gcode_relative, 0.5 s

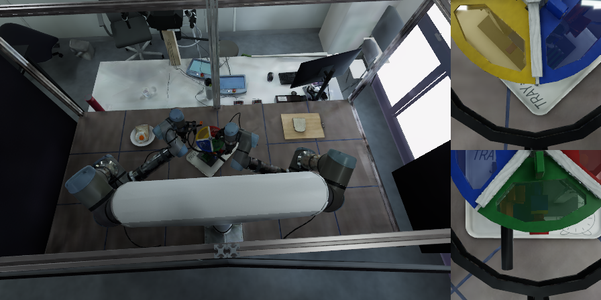R 433 -77 271, 1 1 -100, 73 -68 0, 10. L 541 224 275, 2 0 -100, -100 -7 -2, 11. Camera -192 -6 1651, 42 -3 -91, -7 -100 0

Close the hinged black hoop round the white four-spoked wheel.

T1 G91 G1 X0.0 Y0.0 Z-6.6 A0.0 B0.0 C0.0 S0.0
T2 G91 G1 X0.1 Y0.2 Z-6.6 A0.0 B0.0 C0.0 S0.4
